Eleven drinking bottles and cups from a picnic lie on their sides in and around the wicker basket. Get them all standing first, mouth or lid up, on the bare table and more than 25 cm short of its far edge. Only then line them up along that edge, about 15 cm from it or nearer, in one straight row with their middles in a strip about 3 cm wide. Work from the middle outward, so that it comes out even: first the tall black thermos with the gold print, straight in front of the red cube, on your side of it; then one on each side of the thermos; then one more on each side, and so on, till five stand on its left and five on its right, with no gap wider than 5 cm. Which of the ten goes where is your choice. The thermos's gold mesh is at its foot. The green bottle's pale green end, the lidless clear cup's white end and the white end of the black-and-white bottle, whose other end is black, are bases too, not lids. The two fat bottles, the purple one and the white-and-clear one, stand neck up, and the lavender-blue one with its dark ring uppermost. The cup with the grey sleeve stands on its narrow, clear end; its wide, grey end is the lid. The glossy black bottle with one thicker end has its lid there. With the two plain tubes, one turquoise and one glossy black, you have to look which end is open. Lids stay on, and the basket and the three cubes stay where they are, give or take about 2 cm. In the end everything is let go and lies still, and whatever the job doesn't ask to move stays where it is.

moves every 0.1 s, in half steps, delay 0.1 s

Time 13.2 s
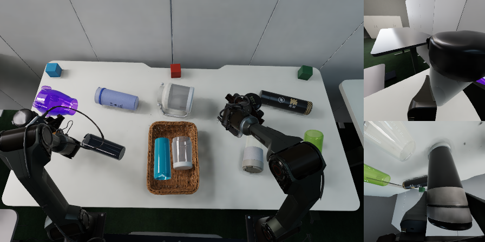C564 R573697360550570551430499571077 L360705343420534549553502585064

R497516492 L505510509
R497516492 L503508508
R497514492 L504508506
R499514493 L505508504
R499514493 L505508504
R499506497497500501522 L502504501501502498525
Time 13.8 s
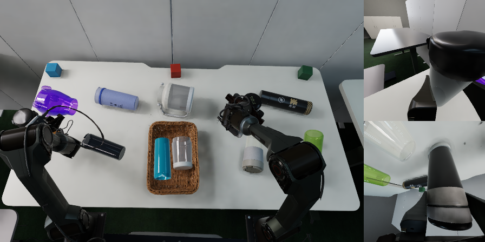C564 R573697360550570551430498571077 L360705344420533549553502585064

R500500500500500500522 L501500498500500500525
R495492496500500500518 L507496494500500500521
R494480489 L512484488
R489470484 L518478484
R487464479 L520472480
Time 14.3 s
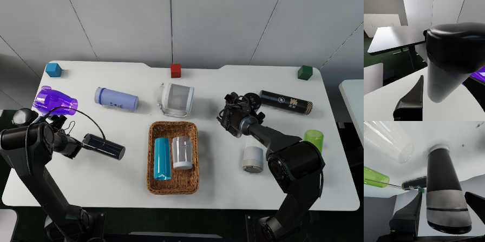C564 R572698360549571551430497571097 L362707344421536550554502584088

R483458475 L521466477502496505500
R482454472 L525464474504496506500
R478448466 L532460468504496506500
R473444462 L536454463504496506500
R476432465499506506500 L534460467502500495500
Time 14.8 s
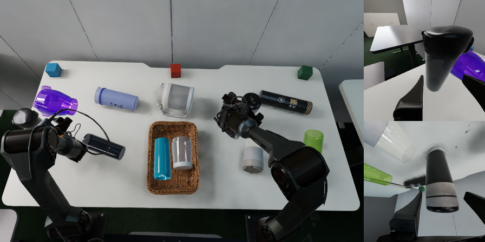C564 R568692357549570551430497572097 L368706341422537551555502584088

R479422469499514517500 L528466471501504483500
R502416486500524524500 L526482476498508471510
R521416498499528528500 L527494479495512463510
R546436510497530527500 L528502482494514460505
R568454515494530524500 L529504484494516460500
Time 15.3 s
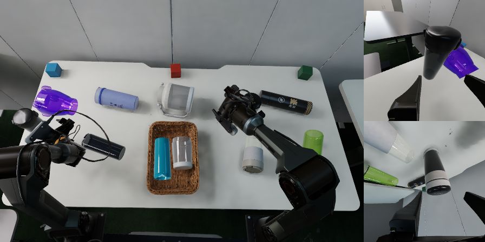C564 R566679354546576545441488580097 L377703336433551554557491581097

R575472518494528524500 L533506486494516460500
R574484520493526521500 L533506486492516459500
R572498519493522521500 L534504487492514459500
R570504520493520521500 L536502488493512457500
R570508520495520522500 L536498492492510459500
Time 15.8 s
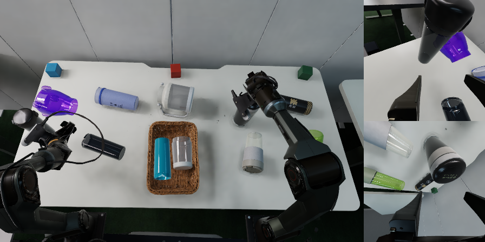C564 R582677359542584534461483591097 L384706333458572555560477577097

R567508521495518522500 L537496495490510458500
R565510520497516523500 L538494493486508459500
R565512522497516521500 L538492493483506460500
R565514522499516522500 L538490493480504462500
R565514522499514522500 L538490493476502465500
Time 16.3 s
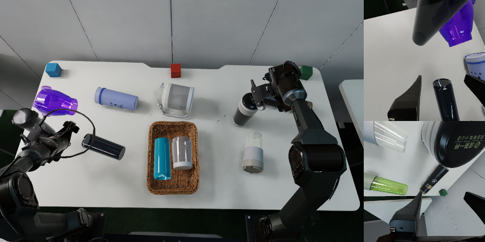C564 R596681363534590526477481596097 L393709331484586549555467577097

R563516521502514521500 L538490493473500466500
R561516521502514521500 L539494491472500465500
R557522523503516519500 L537496490469500466500
R555524524503516517500 L537496490469500466500
R549532528505520513500 L536496492469500466500
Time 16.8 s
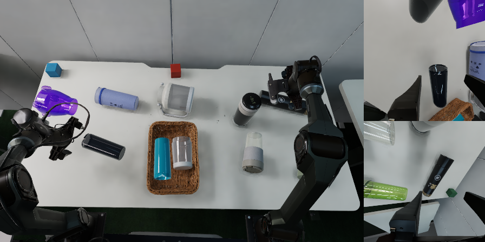C564 R612688369525594522496479598097 L402708329510595528546470584097

R543536530504522511500 L536496492468498468500
R527538532504526506500 L535494496470498469500
R514536528505526502500 L531494494473498473500
R505528524504524500500 L526492496479500478500
R501510518504514500500 L518492499489500486500
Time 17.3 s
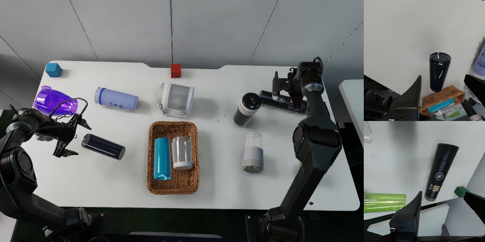C564 R620699373524595518514478597097 L409708328530595507540481590097

R496502518506510496500 L515492500492500488500
R490498517506508496500 L514492504494500489500
R490500517506508496500 L515492505492500488500
R490502517506506496500 L515490505494498489500
R490500517506506496500 L514490504496498489500
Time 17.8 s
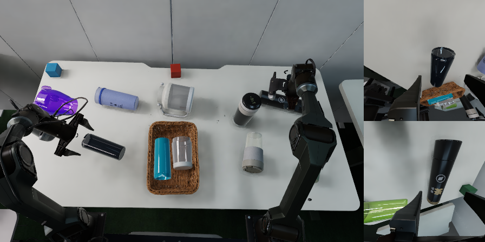C564 R620705375527595516524477594097 L411709327537593498539487591097

R490496517504506495500 L514490504496498489500
R491496516504504495500 L513492506496498489500
R490494513503504497500 L513492506498498490500
R491490509 L510490507501498494500
R493486510 L506490507
